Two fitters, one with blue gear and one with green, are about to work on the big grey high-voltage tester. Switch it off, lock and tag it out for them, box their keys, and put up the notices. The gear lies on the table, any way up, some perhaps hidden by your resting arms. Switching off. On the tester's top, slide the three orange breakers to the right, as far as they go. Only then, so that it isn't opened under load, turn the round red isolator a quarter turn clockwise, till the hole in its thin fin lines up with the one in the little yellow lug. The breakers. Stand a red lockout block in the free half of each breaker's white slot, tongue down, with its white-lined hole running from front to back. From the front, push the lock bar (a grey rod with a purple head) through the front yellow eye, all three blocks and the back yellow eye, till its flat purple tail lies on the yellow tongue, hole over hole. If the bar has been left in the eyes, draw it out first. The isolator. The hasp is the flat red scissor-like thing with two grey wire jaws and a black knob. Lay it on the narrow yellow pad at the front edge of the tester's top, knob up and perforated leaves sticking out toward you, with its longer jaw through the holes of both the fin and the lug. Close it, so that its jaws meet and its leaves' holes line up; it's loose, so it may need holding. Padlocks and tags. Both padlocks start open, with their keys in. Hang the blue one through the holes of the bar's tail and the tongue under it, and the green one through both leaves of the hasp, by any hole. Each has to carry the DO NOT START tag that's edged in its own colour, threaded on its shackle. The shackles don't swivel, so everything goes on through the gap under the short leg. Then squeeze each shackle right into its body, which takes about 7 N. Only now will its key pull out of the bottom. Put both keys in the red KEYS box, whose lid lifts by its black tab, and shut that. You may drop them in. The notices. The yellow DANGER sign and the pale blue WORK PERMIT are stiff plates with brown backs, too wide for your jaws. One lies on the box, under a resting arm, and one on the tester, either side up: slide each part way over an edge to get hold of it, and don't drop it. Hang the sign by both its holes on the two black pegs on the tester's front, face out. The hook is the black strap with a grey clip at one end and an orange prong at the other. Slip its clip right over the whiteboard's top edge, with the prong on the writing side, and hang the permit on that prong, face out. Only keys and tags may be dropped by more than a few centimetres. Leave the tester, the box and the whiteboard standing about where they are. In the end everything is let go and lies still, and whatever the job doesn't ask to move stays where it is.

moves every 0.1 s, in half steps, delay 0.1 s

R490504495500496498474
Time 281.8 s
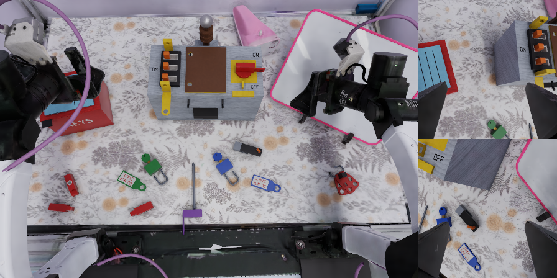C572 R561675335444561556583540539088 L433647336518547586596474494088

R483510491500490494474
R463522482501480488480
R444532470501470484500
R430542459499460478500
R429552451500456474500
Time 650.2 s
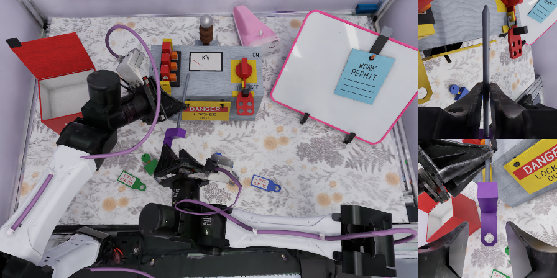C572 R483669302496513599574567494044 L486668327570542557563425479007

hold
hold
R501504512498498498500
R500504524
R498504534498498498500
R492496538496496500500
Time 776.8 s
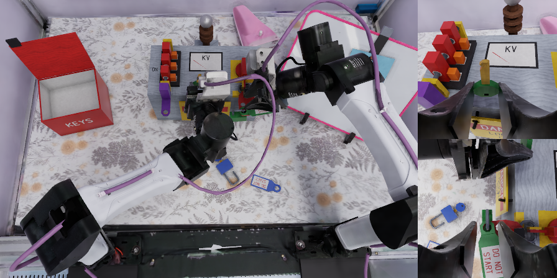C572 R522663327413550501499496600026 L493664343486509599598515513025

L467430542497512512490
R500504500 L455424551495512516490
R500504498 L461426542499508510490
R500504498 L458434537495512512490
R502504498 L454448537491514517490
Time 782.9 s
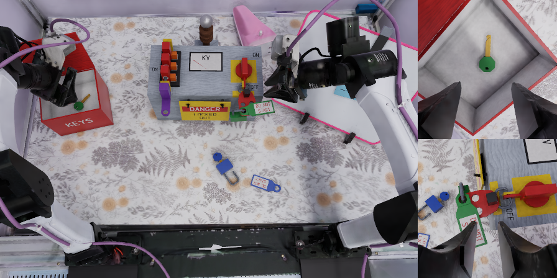C572 R535663335415550514514496599026 L407688345527587541585498448078

R513500509 L577470489499530512500
R508500505 L575468489501528512500
L575458481503530514500
L568450476505530518500
L566450474507530518500
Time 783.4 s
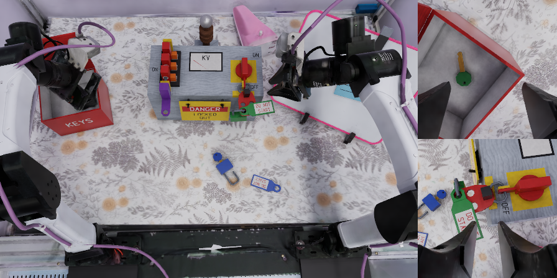C572 R536663336415550516516496599026 L421686344532588534575498433080

L576452471505534520500
L576456465505536520500
L564462466503532518500
L563462460503534518500
L563462456505534520500
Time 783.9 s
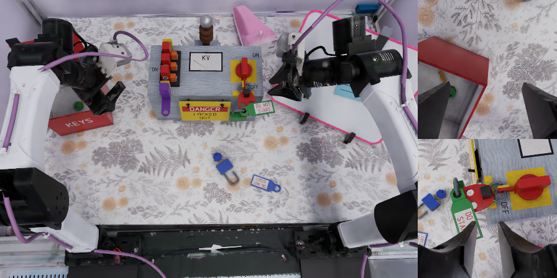C572 R537663336415550516516496599026 L437682339534590526557502418080

L553466459505530518500
L557464454505534520500
L555466447505536520500
L543472453503530518500
L549468449505536518500
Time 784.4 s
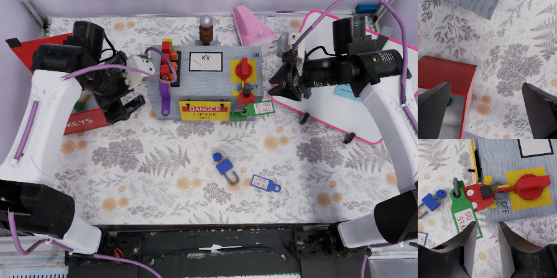C572 R537663336415550516516496599026 L449679333533593519539505408080

L550468445507538518500
L535470454507530516500
L545468453509536517500
L545470451509538519500
L555474451511544519500
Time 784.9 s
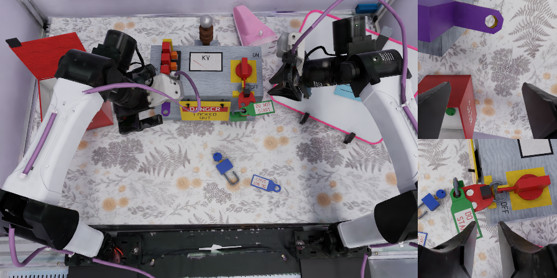C572 R537663336415550516516496599026 L461676324530595512514508401080

L565476452511550519500
L565482458513550517500
L562486468515550517500
L566502474513550517500
L569512480513548519500
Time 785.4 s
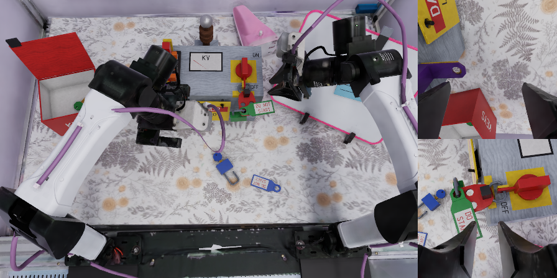C572 R537663336415550516516496599026 L476675317527596506484511402080

L547514491509534515500
L546528495509532517500
L550534497509532517500
L550530499509530515500
L561540494509534517500
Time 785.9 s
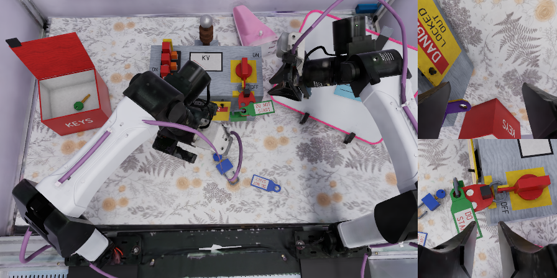C572 R537663336415550516516496599026 L489680312521598501458510410080

L561542494509536517500
L554536495511532515500
L557544490511534517500
L557548488511534517500
L551546489509532515500
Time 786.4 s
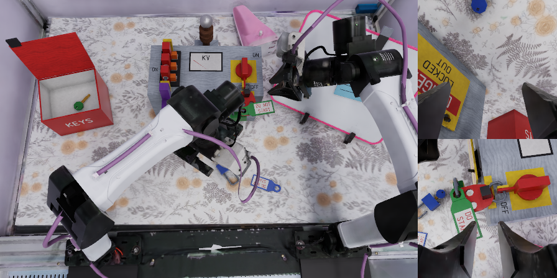C572 R537663336415550516516496599026 L499687309514599497441507420080

L551554485509532517500
L547558485509532515500
L547562483511534515500
L539564484509530515500
L525564488509524515500
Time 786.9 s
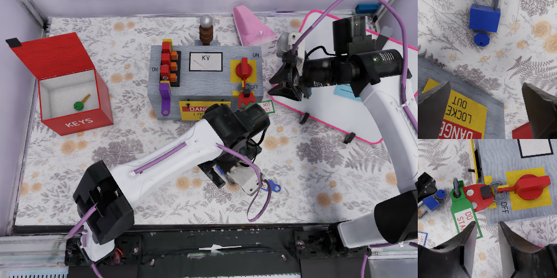C572 R537663336415550516516496599026 L511699304507600496424503435080

L511560491507518514500
L501554492507514512500
L498544494505512512500
L496536494505510510500
L494534496505508510500
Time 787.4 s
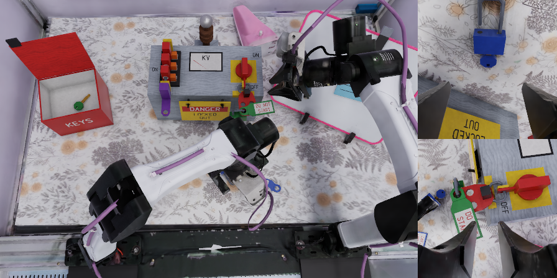C572 R537663336415550516516496599026 L514706302504600496419501441080

L490532495505506510500
L488534495505504510500
L486536495505502510500
L486538495505502510500
L486532495503502510500
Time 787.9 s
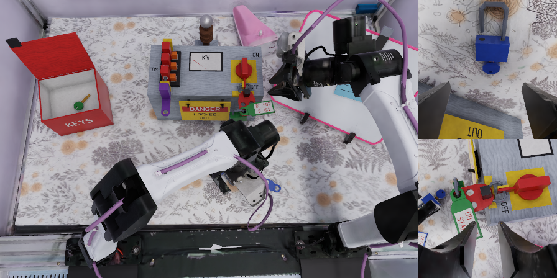C572 R537663336415550516516496599026 L515710302504600497418502442080

L486524495503502510500
L486518495503502510500
L484516493503502510500
L486516493503502510500
L486516493503502510500
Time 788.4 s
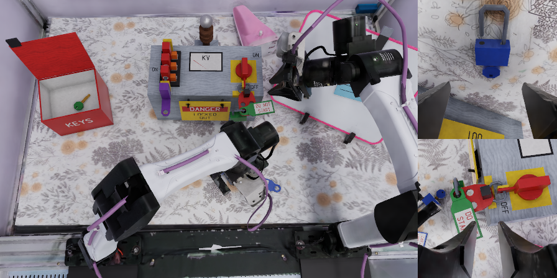C572 R537663336415550516516496599026 L515711303504600497418501442080

L486514493503502508500
L488510495504502506500
L492504499
L498498504
L502494504
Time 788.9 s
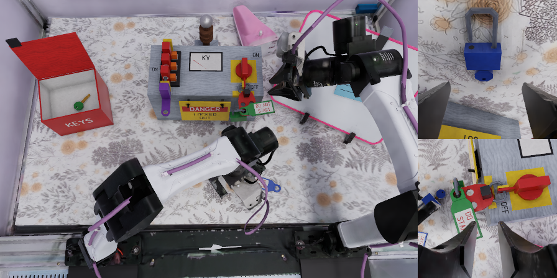C572 R537663336415550516516496599026 L513713301499600499417498444080

L502494500
L502494500
L502496500
L502496500
L502496500
L502496500
L502496500
L502496500
L502510500
L504526502
L504538502
L502544500
L500542500
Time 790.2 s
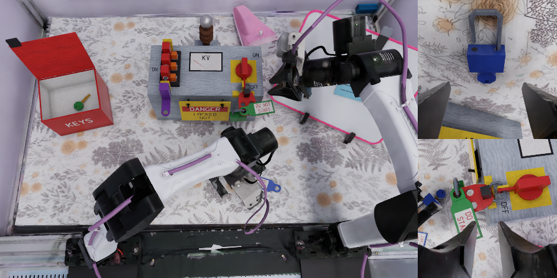C572 R537663336415550516516496599026 L513715302501600500417501444080

L500542500
L498540500
L498538500
L496538498
L496540498
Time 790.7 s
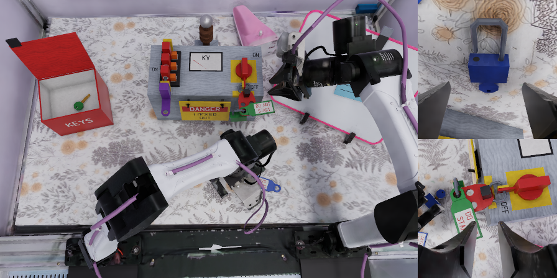C572 R537663336415550516516496599026 L514719302502600501417502444080

L496540498498500506500
L496534498498500506500
L494528498
L494522498
L494520498
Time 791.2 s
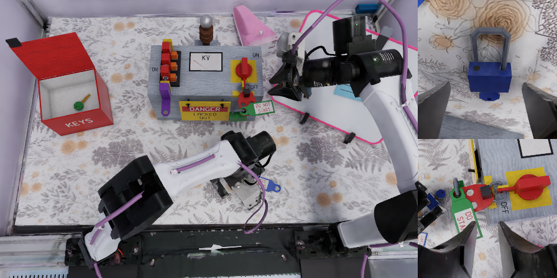C572 R537663336415550516516496599026 L514722303501600500417501444080

L492520495
L492520495
L492518495
L494512498
L498504500
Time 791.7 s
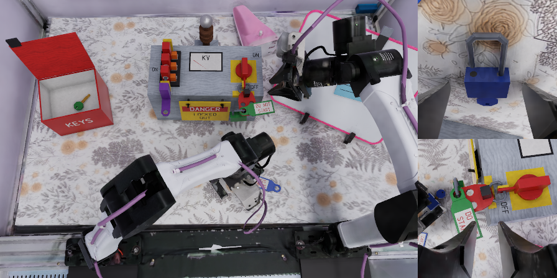C572 R537663336415550516516496599026 L513724302499600499417499444080

hold
hold
hold
L500498500500500500460
L500498500500500498460
L502498500500500498461
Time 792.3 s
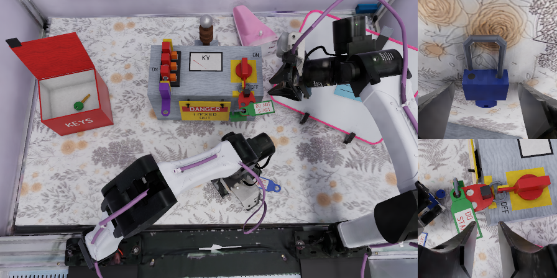C572 R537663336415550516516496599026 L513724302499600499417499444042

L500498500500500500489
L500498500500500500490
L500498500500500500490
L500482500
L500464500
L502440500
L504416500
L502396500
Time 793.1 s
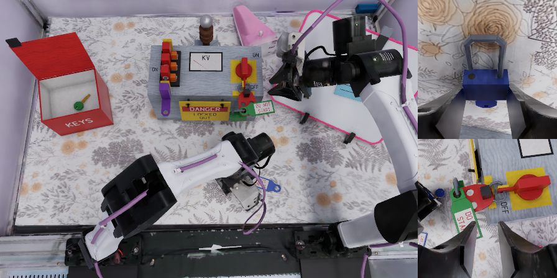C572 R537663336415550516516496599026 L513723302497600499417497444042

L496384496502500494490
R495502490498500498540 L471386478502500494490
R491502479498500496540 L454394465
R488504471498500494535 L445406456
R485510449497502490508 L429426445
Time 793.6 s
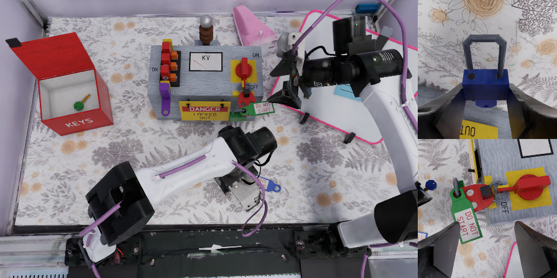C572 R537663336415550515516497599067 L509706299500600500417500444042

R481512427497504486505 L425440443
R479510417499506482500 L421448443
R488502443503506486500 L443458458
R495512448503510484500 L448462463
R499528446501512482500 L450468465
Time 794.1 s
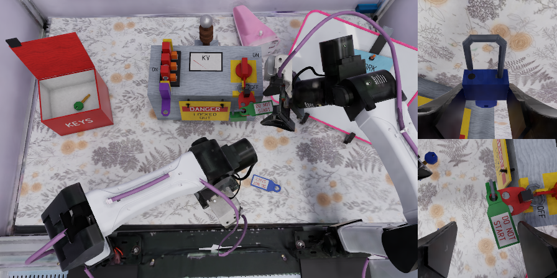C572 R532664323417555512514499599071 L498699291500600500416500445042

R497544426499512478500 L441472458
R496526442503510482500 L452472467
R503534454503514482500 L464474474
R510550467499516480500 L471482480
R513576457496518476500 L471488480
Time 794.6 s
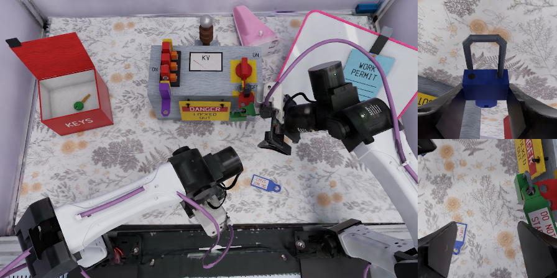C572 R531670310423563512516500599071 L491696286500600500416500445042

R510558469497514480500 L475488482
R514558475501516480500 L483486487
R517558481503518480500 L489488491
R520578473502518476500 L490490493
R517564479501516480500 L490490493
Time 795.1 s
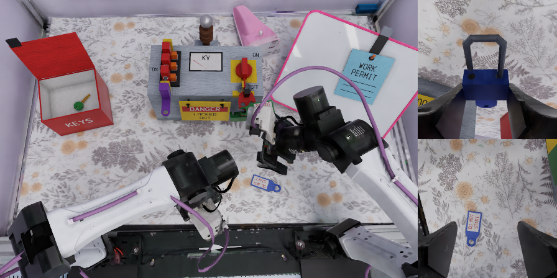C572 R533683301432572510520505598071 L489695284500600500416500445042

R519562483503516480500 L492490494
R523564485505518478500 L492490494
R527574478506518476500 L494494496
R523560483507516478500 L496498496
R523554491509516483500
